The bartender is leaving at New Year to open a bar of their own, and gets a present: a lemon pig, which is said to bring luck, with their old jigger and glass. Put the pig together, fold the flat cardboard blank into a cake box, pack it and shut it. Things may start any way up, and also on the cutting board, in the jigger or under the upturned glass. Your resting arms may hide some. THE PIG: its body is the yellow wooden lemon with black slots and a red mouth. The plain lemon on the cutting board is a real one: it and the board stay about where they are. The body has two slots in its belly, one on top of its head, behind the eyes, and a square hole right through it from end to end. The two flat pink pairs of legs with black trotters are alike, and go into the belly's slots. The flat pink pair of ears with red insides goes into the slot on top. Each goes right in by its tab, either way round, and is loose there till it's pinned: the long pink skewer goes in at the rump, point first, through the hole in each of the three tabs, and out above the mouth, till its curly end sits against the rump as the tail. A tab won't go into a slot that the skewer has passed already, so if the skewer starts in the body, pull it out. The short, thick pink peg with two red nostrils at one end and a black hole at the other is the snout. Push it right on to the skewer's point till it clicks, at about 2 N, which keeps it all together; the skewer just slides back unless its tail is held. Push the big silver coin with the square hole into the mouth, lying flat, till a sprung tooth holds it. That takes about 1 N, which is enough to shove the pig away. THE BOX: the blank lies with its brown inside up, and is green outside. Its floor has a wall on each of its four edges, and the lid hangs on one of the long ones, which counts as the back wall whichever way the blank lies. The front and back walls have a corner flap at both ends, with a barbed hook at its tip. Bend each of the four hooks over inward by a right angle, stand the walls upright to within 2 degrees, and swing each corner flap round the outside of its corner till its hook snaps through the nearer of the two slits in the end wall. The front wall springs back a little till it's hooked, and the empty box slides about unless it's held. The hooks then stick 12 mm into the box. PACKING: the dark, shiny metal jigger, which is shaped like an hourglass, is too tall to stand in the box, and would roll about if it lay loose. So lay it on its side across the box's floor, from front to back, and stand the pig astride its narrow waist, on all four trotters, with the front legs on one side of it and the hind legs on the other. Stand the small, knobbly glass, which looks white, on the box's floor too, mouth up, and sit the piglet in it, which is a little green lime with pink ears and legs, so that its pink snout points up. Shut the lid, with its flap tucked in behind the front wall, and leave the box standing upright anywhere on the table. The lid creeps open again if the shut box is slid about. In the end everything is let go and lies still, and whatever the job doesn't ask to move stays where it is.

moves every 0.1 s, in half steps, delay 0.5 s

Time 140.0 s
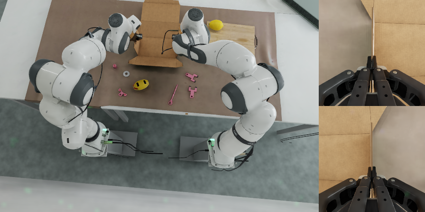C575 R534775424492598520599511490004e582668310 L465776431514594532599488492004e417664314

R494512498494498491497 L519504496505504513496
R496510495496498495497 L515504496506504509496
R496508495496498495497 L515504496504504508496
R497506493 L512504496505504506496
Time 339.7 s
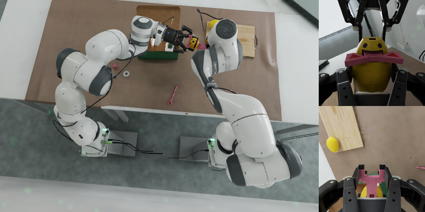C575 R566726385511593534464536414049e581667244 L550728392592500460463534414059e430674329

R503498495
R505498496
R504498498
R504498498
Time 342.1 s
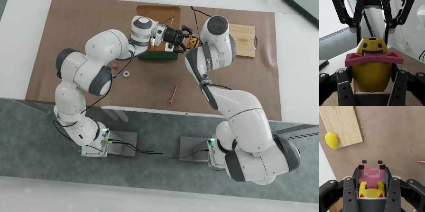C575 R558726387511593534463536414049e580665248 L550728392592500460463534414059e430674329

hold
hold
hold
hold
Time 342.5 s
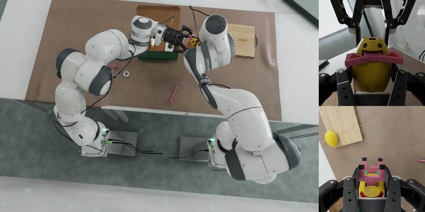C575 R557726388511593534463536414049e580665249 L550728392592500461463534414059e430674329

hold
R500500500501500498515
R500500500501500498515
R500500500501500498515
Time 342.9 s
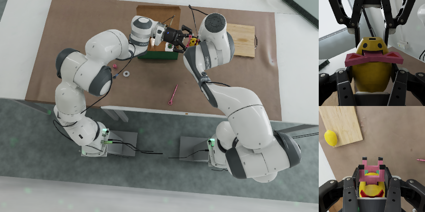C575 R557726389511594533464535414049e580664251 L550729393592501461463534414059e430674329

R500500500500500500509
R501502498
R501504498
R501504498 L498498503
R501504498 L498498503
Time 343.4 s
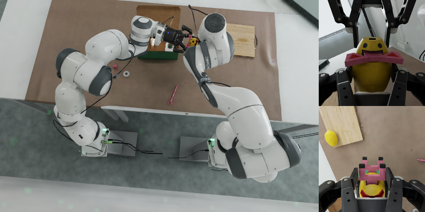C575 R557726389512594533464535414060e580664251 L550729392592501461463534414059e430674329

R501504498 L498498503
R501504498 L498498503
L498498503
R514480483 L498498503
R527456468 L499500504
R528454466 L499500504
R504466447501486496500
R480486430498474492500
R469500425498470492500
R463520419497464491500
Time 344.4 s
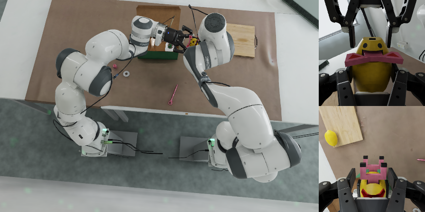C575 R557725389511594533463535414064e581664250 L550728392592500460463534414059e430674329

R466534419497460491500
R474534429496466492500
R474546439496466495500
R470558448496464495500
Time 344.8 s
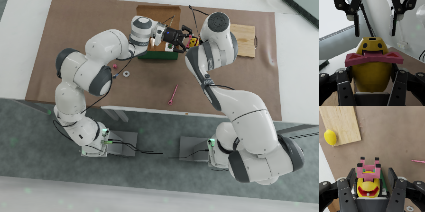C575 R556722384510594532469534411064e583665247 L550728392592500461463534414059e430674329

R472558456498466496500
R467566463498464496495 L500502500489498502490
R463572465498462496495 L497504501478496507490
R464570471497464498495 L496506499472494510490
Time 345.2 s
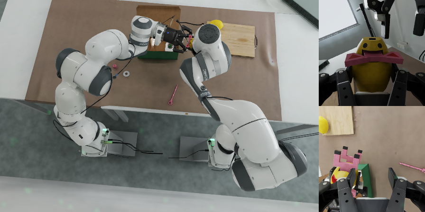C575 R549726374510595531486532406064e586666242 L550728392592500461463534414059e430674329

R461576471495464497500 L492508497466492511490
R458582473495462497500 L491510496463490511490
R457578478494464498500 L489512495465490512490
R454582476492464497492 L487512494464488514490
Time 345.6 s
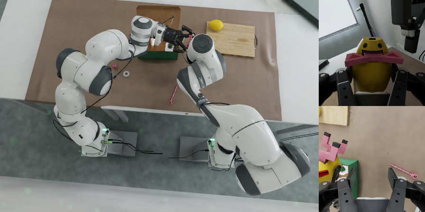C575 R544735369509595529504529404061e588667240 L550729393592500461463532413059e430674329

R454582476492462497492 L486510493462488513490
R455576477492464497493 L484508492465488512490
R455580477492464497495 L481506489463486511490
R455582477492462497500 L479504488462486513490
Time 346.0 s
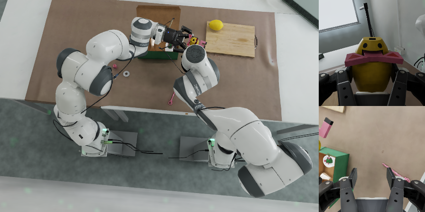C575 R539745364508596528522526406059e590666241 L550729393593498463463517409059e431674330

R460576480492466497500 L479502485465486512490
R467570470493462495500 L477502484459484513490
R475562461492458494500 L476502486454482514490
R481558453493454493500 L474506485451482515490
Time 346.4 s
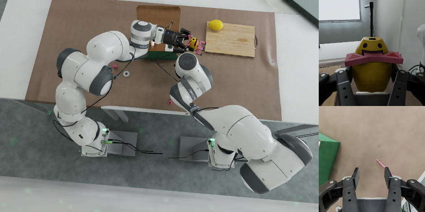C575 R532757361507596526538521410051e590664246 L550732394594497466466499406059e430674329

R483554450494452491500 L472508484448482516490
R486554449494452491500 L471508482448482513490
R486554449494452491500 L471508482446482512490
R486556449494452491500 L471510482446482512490
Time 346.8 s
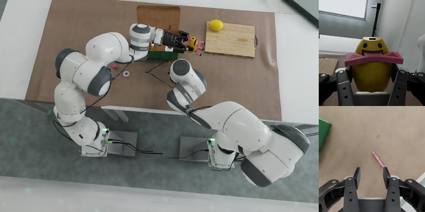C575 R526768356505597522554516417046e590662252 L549734395596497472472480406059e429673328

R485556451494452491500 L469510481446482512490
R485558451494450491500 L469510481446484512490
R485558451491450492500 L469510481446484509490
R491542467495464494500 L469510481446484509490
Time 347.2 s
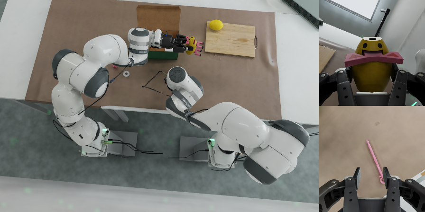C575 R523775348505598518572509431046e591661255 L548735396598496480480455413059e428672326

R496526485497480498500 L469512481447482507490
R500512500500490500500 L469512481447482507490
R504504505502494501500 L467510480445484506490
R503500507 L467510477446484504490
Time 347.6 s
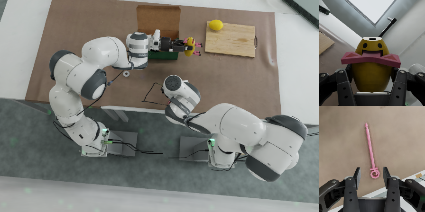C575 R520783339506599515587502450046e591660258 L547738396599496488488433427059e426670325

R503500507 L466510479444484503490
R505500506 L466512479444484503490
R507502505 L467512477444484503490
R507514505 L467512477446486502490
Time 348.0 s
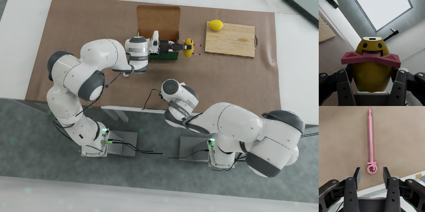C575 R519787335507599513591499459046e590660261 L546740397600496496495416447059e425669323

R505524503 L467510477451486501490
R503526502 L470508477461490500490
R502528501500500500494 L470508477466490501490
R499528502498502499494 L471506478468490500490
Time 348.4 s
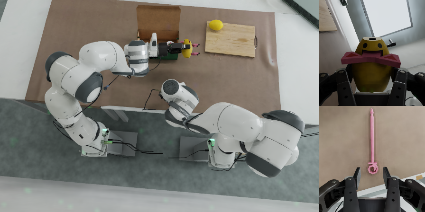C575 R518787336506599514592500461046e590660261 L544742397600496505497404472059e424668321

R496528502498502499495 L471506478468490500490
R496524502 L473504476473492501490
R494524501 L473504476470492501490
R494522501 L471506478466490501490
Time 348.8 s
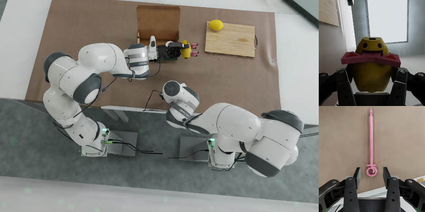C575 R519790336506599515592501462046e589660261 L542744397599496511497400494059e423667320

R494522501500506500500 L470506477464490500490
R496516499500506500500 L473504476474494502490
R496512499499506502500 L474500475484496501490
R496508499499506502500 L475498476491498503490
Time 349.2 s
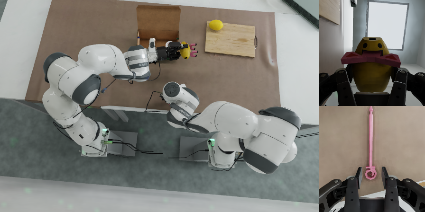C575 R520793336506599515593500463040e588660264 L542746397599496516495400508059e422667320

R497504501 L477498477495498504490
R497504501500506500500 L478496475495498504490
R497504501500506500500 L478496475
R497504501 L481494478
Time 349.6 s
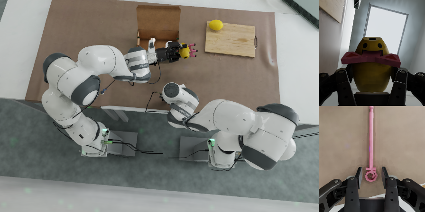C575 R520795336506599515593500463040e587659266 L541747397598497519493403521059e422666319

R497504501 L484492484
R497502501 L491494492
R496500502
R496498502 L502502504
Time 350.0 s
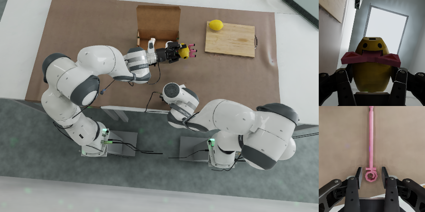C575 R520796336506599515593500463040e587659267 L540747397598498520493403523059e421666318

R494498501 L505506506
R494496501 L505506506
R494496501 L507506505
R497498501 L507506505
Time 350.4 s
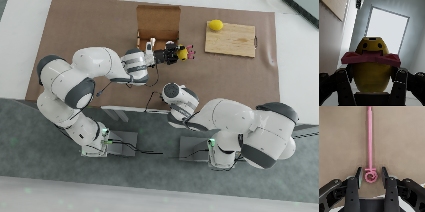C575 R520796336506599515592500461040e587659267 L537746394598499521494403524059e418664316

L507506505
L507506505
L507504505
L507502505
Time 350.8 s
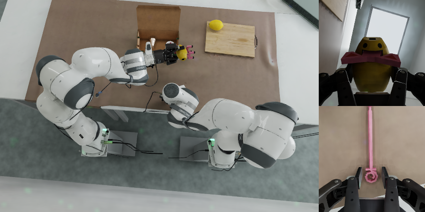C575 R519796336506599515592500461040e586659268 L537746394598499521494403525059e418664315

L507500505
L507498505
L505498503
hold
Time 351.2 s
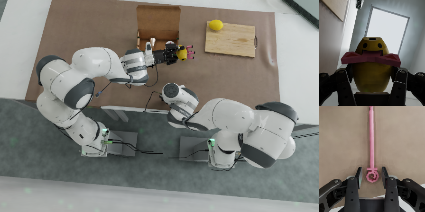C575 R519796336506599515592501461040e586659268 L537746394598499521494403525059e418664315

hold
hold
hold
hold
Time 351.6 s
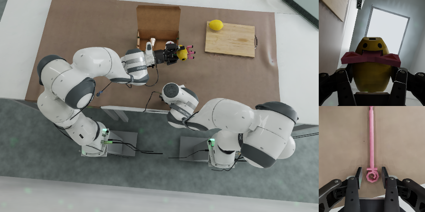C575 R519796336506599515592501461040e586659268 L538747394598499521494403525059e419665316

R500498500498500499460
R500498500500500500460
R500498500500500500462
R500500500500500500476
R502500501500500500476
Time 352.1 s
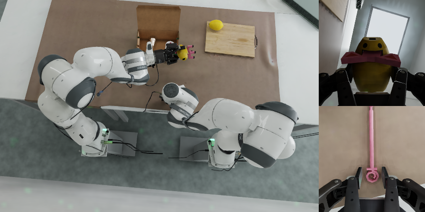C575 R519796336506599515592500461040e586659268 L538747394598499521494403525059e419665316

R500500500500500500476
hold
hold
hold
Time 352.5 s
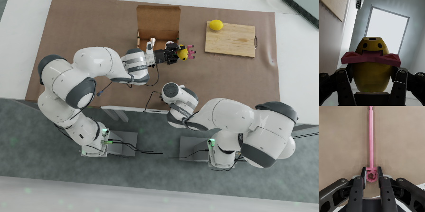C575 R519796336506599515592500461024e587659268 L538747394598499521494403525059e419665316

hold
R500480500
R500460500
R517418507495488504490
R535380509490474508490
R550350512488464511490
R556334509489460512490
R554332503488458514490
R553338497487456515490
R548344494483456518490
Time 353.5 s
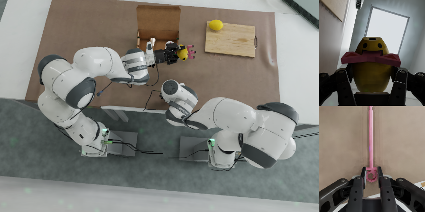C575 R520792337507599511593498463024e588659266 L538747394598499521494403525059e419665316

R544350496480456518490
R541354497480456518490
R537354499480456518490
R522394503484466516490
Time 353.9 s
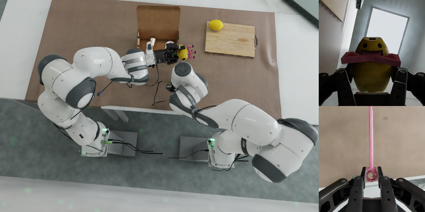C575 R529770342503600504598497481024e598660255 L538747394598499521494403525059e419665316

R507432505489476512490
R494468505494484508490
R488488507497486505490
R487494508497488505490
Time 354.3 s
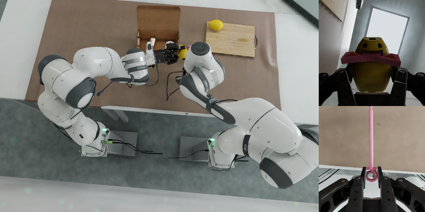C575 R539748344499600495600501501024e605662249 L538747394598499521494403525059e419665316

R489494512495488504490
R491492513495490504490
R492492509497490505490
R492494504498492503490
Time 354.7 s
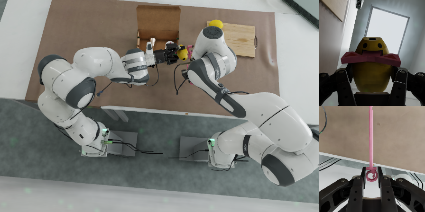C575 R542737346495599490599506511024e607662250 L538747394598499521494403525059e419665316

R494496498498492503490
R493496495498494503490
R493496495498494503490
R493496495498494503490
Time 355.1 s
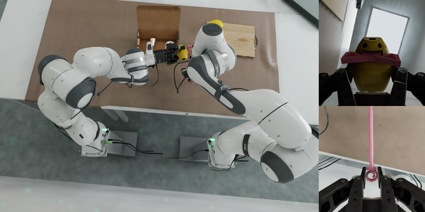C575 R542736348495599489599507513024e606661252 L538747394598499521494403525059e419665316

R493496495499494502490
R493498495
R494500498
hold
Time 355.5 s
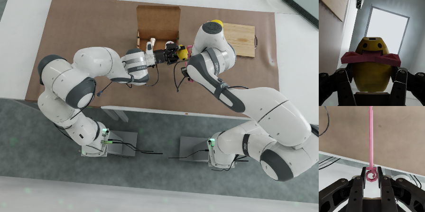C575 R542736349495599488599507513024e606661254 L538747394598499521494403525059e419665316

hold
hold
hold
hold
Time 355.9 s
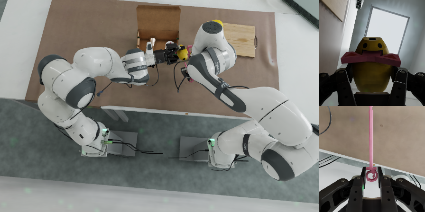C575 R541736348494599488598508516024e607661254 L538747394598499521494403525059e419665316

hold
R501500503503500499490
R501502506505498496490
R500502510506498495490
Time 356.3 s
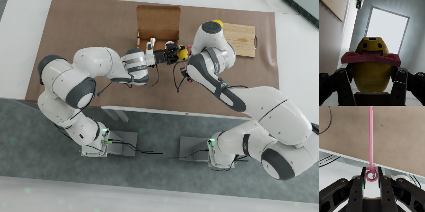C575 R541736348494599487598508516024e607661254 L538747394598499521494403525059e419665316

R498504511507498493490
R492504512506498495490
R491506513505500496490
R490506515
R490506518
R490506518
R490506518
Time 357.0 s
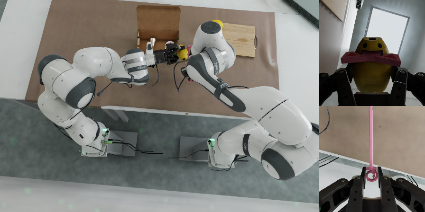C575 R541736349496599489598505517024e607661255 L538747394598499521494403525059e419665316

R490506518
R492506519
R494506515
R494504513
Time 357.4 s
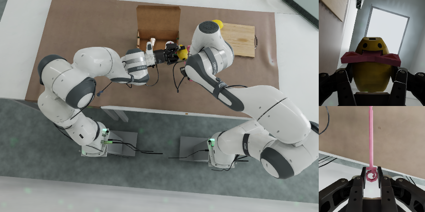C575 R541736350498599489598504518024e606660256 L538747394598499521494403525059e419665316

R496502509
R496502509
R497502508
R497502508
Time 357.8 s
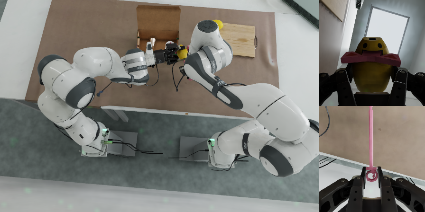C575 R540737351498599489598504518024e605660257 L538747394598499521494403524059e419665316

R498502506
R499504504
R501504503
hold
hold
